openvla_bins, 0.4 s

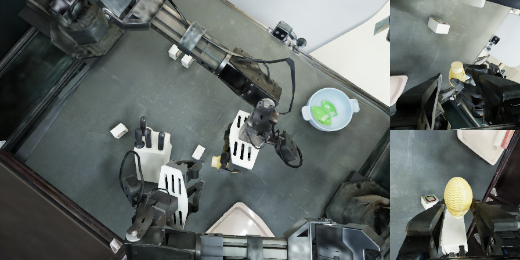R 68 78 635, -26 63 73, -22 70 -68, 33. L 12 97 605, 46 -40 79, -1 -89 -45, 50. Camera 763, 0 -15 -99

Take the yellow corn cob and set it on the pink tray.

128 128 128 128 128 128 99 140 118 135 124 119 133 210
